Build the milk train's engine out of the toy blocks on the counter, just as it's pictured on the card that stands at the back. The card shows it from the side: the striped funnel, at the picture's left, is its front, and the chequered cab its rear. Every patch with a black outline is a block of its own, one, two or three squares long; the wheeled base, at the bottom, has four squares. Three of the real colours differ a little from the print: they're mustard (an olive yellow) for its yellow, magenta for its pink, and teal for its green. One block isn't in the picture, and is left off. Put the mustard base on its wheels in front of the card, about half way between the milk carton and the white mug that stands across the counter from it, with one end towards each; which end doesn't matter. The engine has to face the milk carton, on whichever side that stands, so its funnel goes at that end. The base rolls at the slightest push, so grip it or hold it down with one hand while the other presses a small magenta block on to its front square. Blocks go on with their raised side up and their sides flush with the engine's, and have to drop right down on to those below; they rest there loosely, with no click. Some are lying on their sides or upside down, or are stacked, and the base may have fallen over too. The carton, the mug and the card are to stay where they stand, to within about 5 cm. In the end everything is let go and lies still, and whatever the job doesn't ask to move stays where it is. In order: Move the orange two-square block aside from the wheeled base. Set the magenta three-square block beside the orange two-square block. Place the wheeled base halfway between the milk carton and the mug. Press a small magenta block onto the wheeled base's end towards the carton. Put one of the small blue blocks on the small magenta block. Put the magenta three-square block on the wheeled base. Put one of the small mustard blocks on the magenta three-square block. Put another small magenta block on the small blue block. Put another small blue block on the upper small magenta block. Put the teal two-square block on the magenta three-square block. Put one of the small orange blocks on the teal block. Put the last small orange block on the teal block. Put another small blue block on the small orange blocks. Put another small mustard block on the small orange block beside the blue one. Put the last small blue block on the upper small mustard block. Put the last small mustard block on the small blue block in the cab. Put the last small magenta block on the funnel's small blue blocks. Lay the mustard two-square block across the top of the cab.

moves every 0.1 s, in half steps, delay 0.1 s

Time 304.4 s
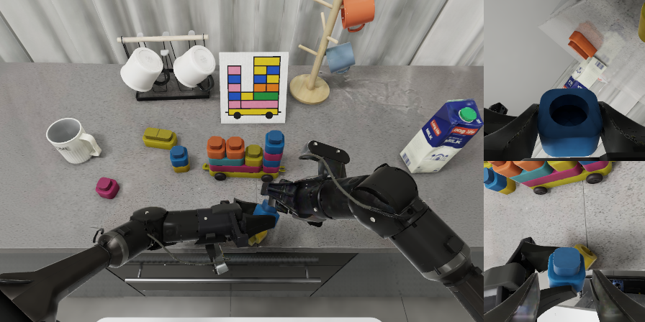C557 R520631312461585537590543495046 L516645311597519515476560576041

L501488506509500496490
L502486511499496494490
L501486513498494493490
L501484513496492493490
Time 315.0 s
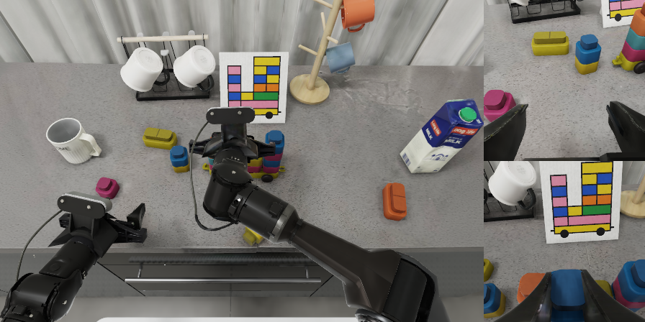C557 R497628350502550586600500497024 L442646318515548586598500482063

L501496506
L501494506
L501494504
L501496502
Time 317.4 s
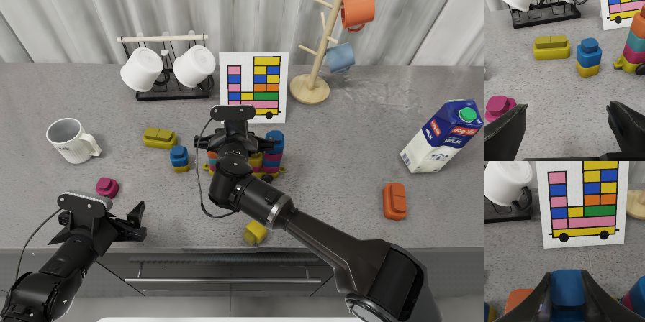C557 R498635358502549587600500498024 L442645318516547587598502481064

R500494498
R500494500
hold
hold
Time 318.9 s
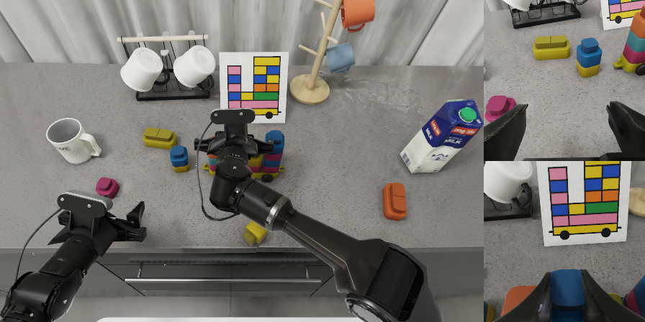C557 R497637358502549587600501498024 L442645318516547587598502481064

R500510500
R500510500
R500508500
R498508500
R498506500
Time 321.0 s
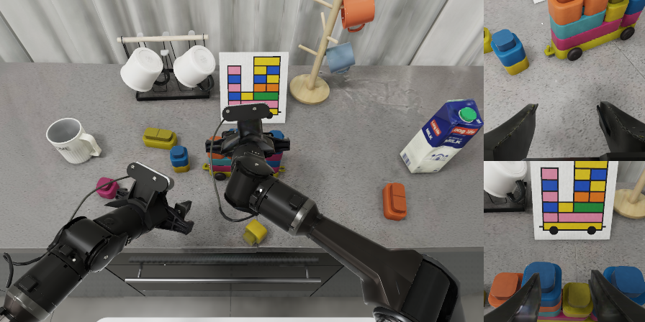C557 R507629352500555584600495503044 L470646320534570563589497454048

R577510482485478501500 L554510472481516510500
R548506489491484502500 L532508477486510507500
R543506484495484505516 L529508474486510509500
R547510476494482507516 L537508468485512511500
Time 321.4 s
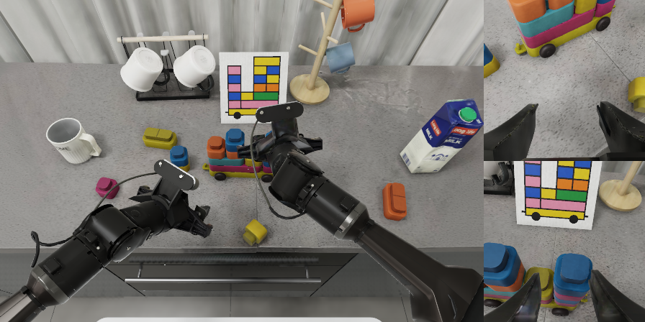C557 R520630349495560580599494511052 L479648318536575555585497448048

R559514469494480507507 L546510464483514512500
R536510480496486507500 L528506470487508509500
R532510477500486510500 L524508469487508511500
R536514472502484511500 L527506465487510511500
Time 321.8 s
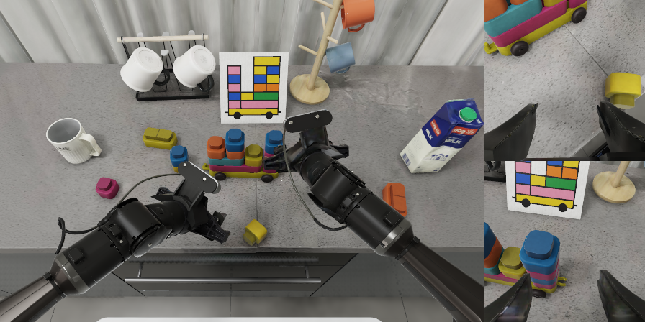C557 R531632344490562578598494517059 L487649315537580547582497442048

R548516464501482513500 L534508461486512513500
R527510476501486513500 L518506467489508512500
R523510475505490514500 L514506466489508512500
R528514470509490514500 L515506464488508514500
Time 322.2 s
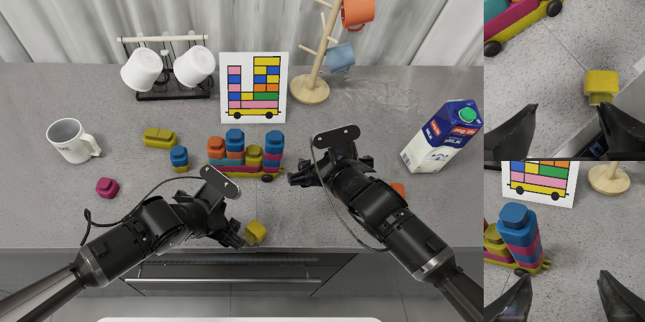C557 R541633338485561578597495523059 L495651312536584540578497437048

R540518464511492515500 L522508460488510516500
R522512477509492514500 L510506465491506512500
R520514478513494515500 L501510471493504511500
R525516475515498516500 L495514476493502511500
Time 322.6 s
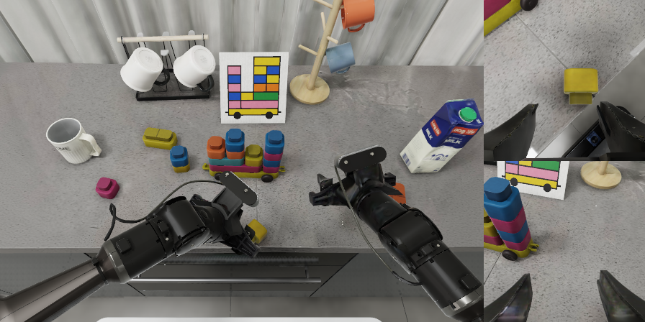C557 R550636330482557580597494525059 L501653308534587535575498434048

R529520472515500516500 L495516478495502511500
R521514480513500515500 L490512481496502509500
R513512489513500515500 L488508483496502507500
R507510496511502515500 L485504484496502507500
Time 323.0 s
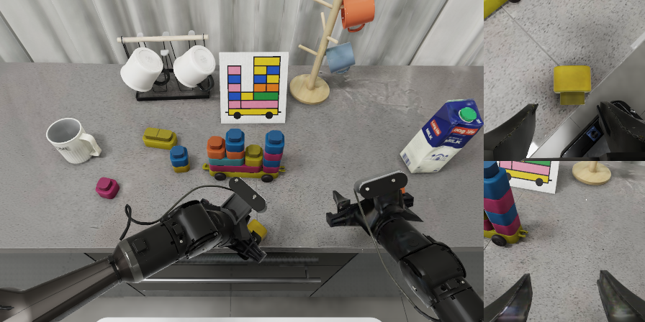C557 R558640323482552583597493525059 L503657307532589533574499433048

R504510501509502514500 L485504484497502505500
R501506504509504514500 L487502485
R498504508509502514500 L485500484
R497500512506504516500 L485500484499500506500
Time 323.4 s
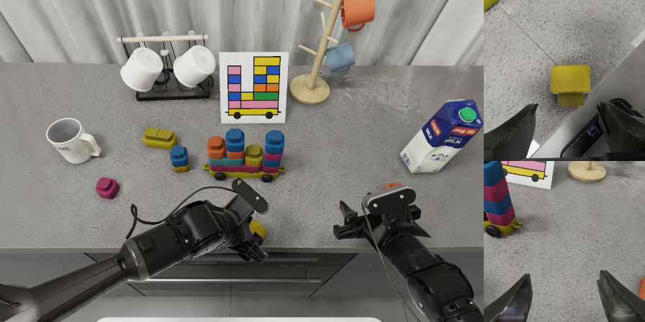C557 R561643319484550585597492523059 L504658307531589532573499432048

R497500514506502516500 L483502484497500505500
R495500513506504516500 L481502485496500507500
R495500513506504516500 L481500487499500506500
R494496515506504516500 L481496485
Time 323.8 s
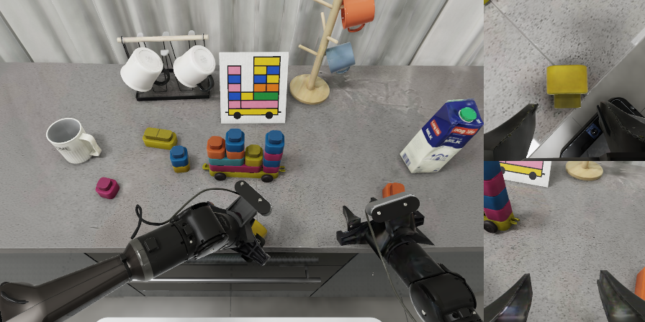C557 R562645318484549586597491523059 L505660307530590531573499432048

R491494518506502516500 L479492485
R488492522504502515500 L479492487
R488490524504502515500 L477494486
R488490524504502515500 L477492486
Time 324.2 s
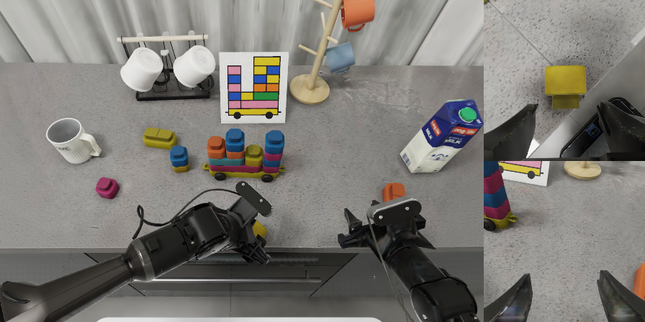C557 R563645317484549586597491523059 L505660307530590531573499432048

R488490524504502515500 L478492488
R489488520504502515500 L484492490
R492492515503502511500 L489496493
R496494509502502507500 L493500496
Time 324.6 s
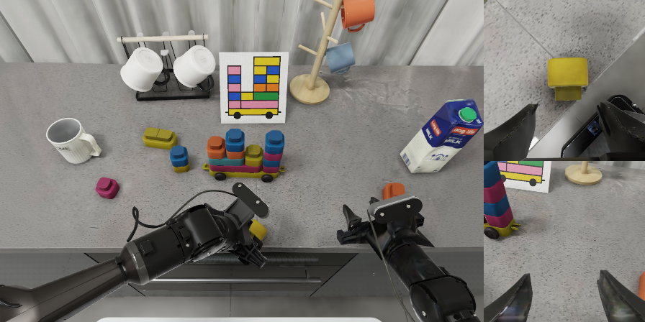C557 R562644319482546587598496522059 L503659305529590531573500432048

R497494505 L496500499
R497496503
R498496501
hold
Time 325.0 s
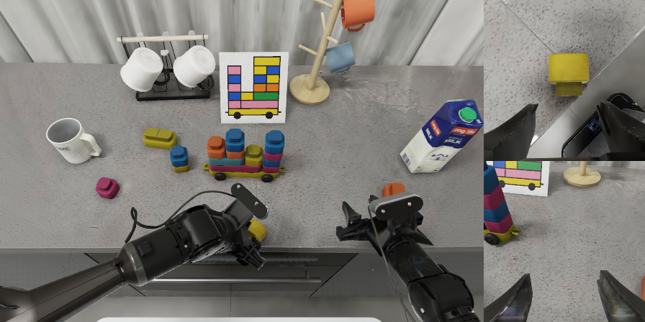C557 R562644320483545588598498520059 L502659305529591531573500432048

hold
hold
hold
hold
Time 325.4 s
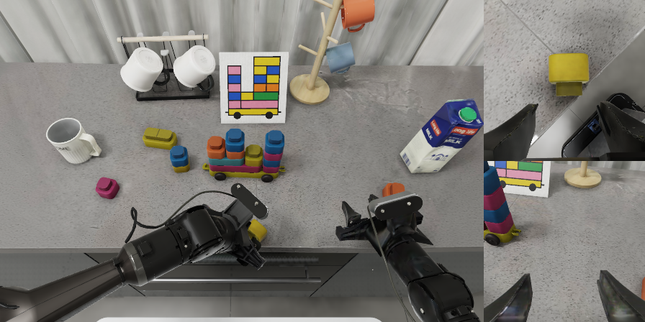C557 R562643320483545588598497521059 L502659305529591531573500432048

L513514507501502496491
L525528514504502493491
L525546514501502494495
L520560511
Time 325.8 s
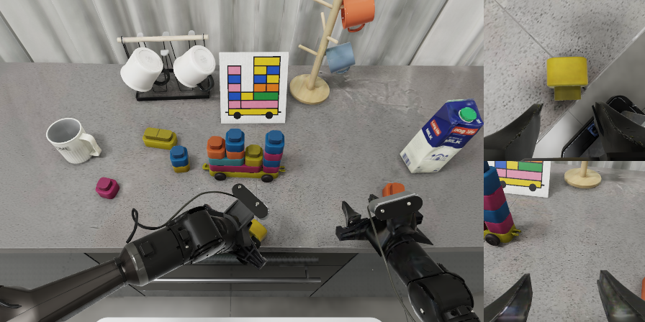C557 R562643320483545588598497521059 L504662306531590532572499431039

L510560509498500501500
L506554508497498503500
L504538507
L504528507
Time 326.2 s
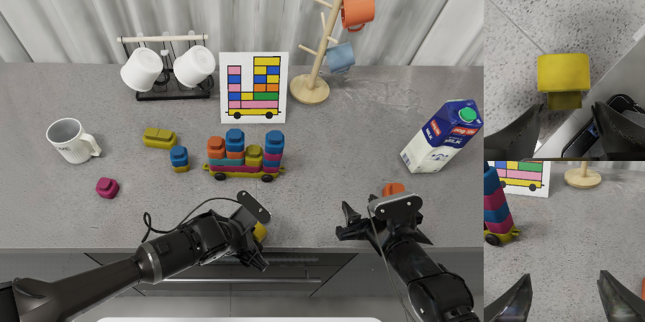C557 R562643320483545588598497521059 L505670306529591530572500431039

L503520505
L503516505
L503512505
L503510505
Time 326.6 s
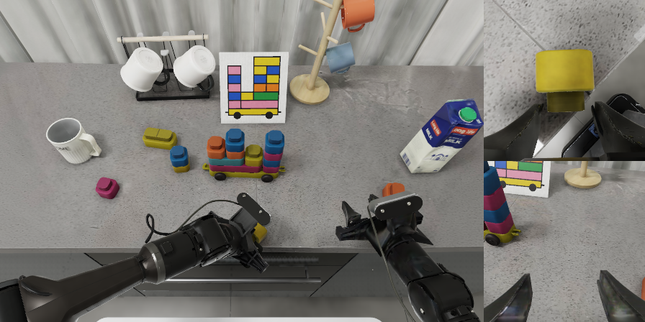C557 R562643320483545588598497521059 L505671306529591530572500431039

L503508505
L503508505
L503508505
L501508502
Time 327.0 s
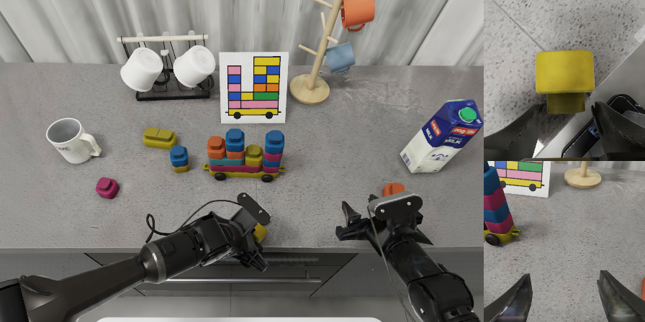C557 R562643320483545588598497521059 L505672307529591530573500431039

L501506502
L502502500
hold
L500498500498500501461
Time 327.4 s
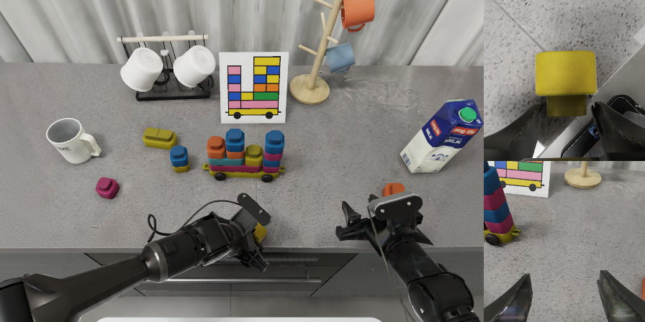C557 R562643320483545588598497521059 L505673307529591530573500432039

L500498500498500500461
L500498500500502500477
L500498500500502500478
L502498499500502500478
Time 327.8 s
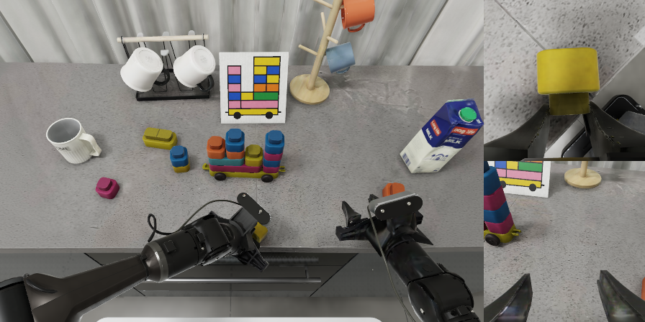C557 R562643320483545588598497521059 L505673307529591530573500431024

hold
hold
L502476499
L502454500
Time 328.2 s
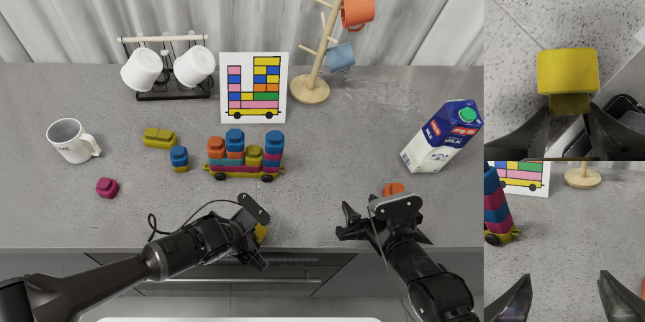C557 R562643320483545588598497521059 L505672307529591530572500431024

L494448507507510506490
L486452513516520512490
L480460522522530518490
L479466528528534521490
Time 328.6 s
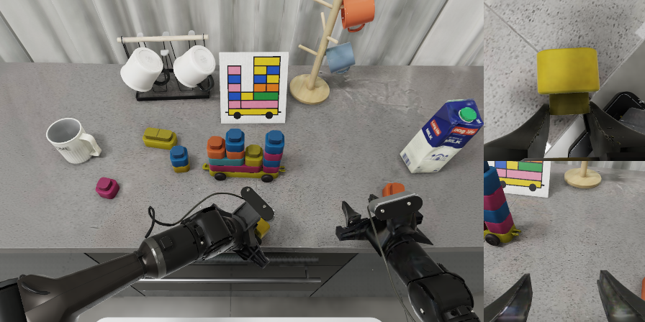C557 R562643320483545588598497521059 L505666309527591532566506425024

L476470531530536522490
L475472533530536522490
L475472533529536524490
L477470534531534524490
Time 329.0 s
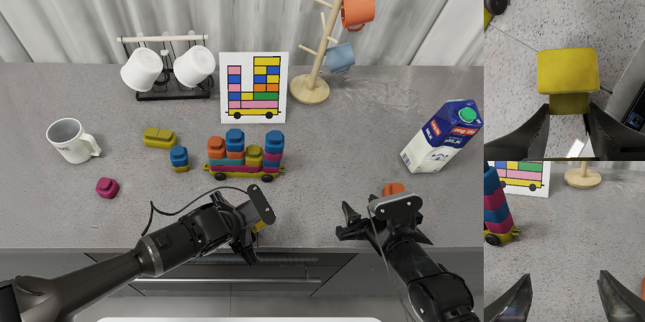C557 R562643320483545588598497521059 L502664313524589538547524415024

L477468534531534526490
L475468535531534526490
L475466535530534528490
L475466535530534528490
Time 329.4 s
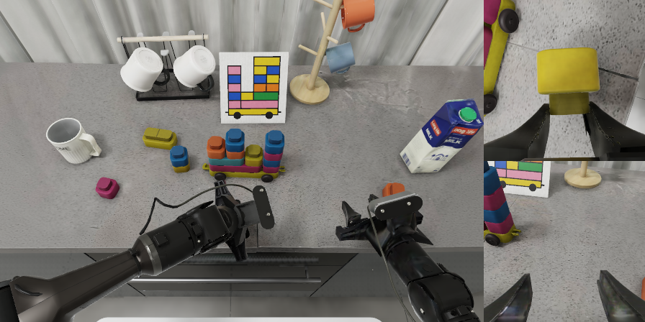C557 R562643320483545588598497521059 L499661318521586546525541412024

L475464535530534528490
L475462537530534530490
L475460537532534530490
L475460537531532532490
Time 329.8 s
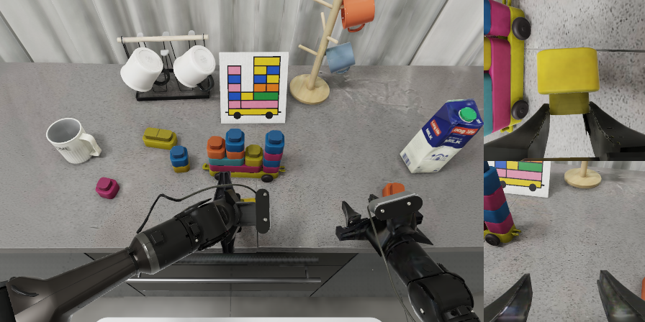C557 R562643320483545588598497521059 L496658323518583553501554416024

L475458535531532532490
L475458535529532532490
L475456535529530534490
L475454535531530534490
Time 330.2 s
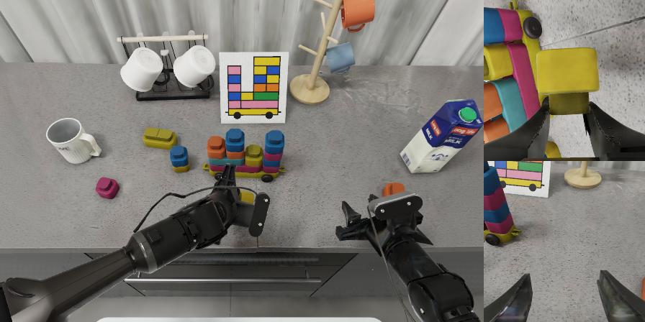C557 R562643320483545588598497521059 L494654327515579560476562425024

L475452535530530536490
L473452535530528536490
L473450535530528538490
L473450535530528538490
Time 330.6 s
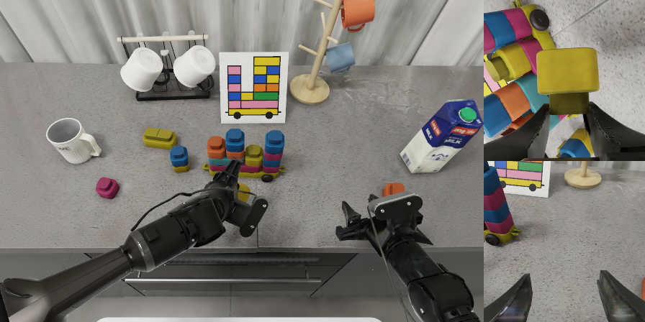C557 R562643320483545588598497521059 L492650332513573567453564439024

L474448533529526540490
L474446533531526541490
L474444533531526541490
L472444530531524543490
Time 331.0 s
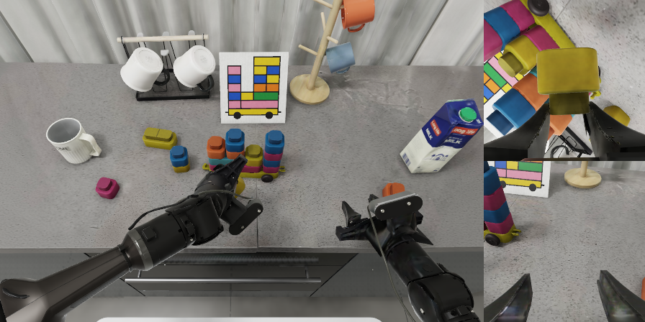C557 R562643320483545588598497521059 L489645336510567573432558456024

L474442531529524542490
L474440529529524542490
L473440528528522544490
L473438528530522544490
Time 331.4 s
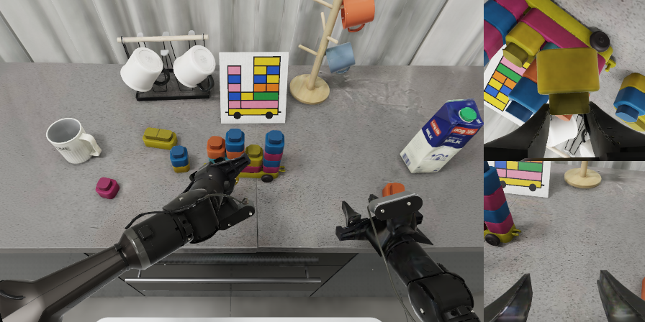C557 R562643320483545588598497521059 L488640340508561579415546473024

L473438528530520544490
L473438526530520546490
L475436525530518546490
L475436525530518546490
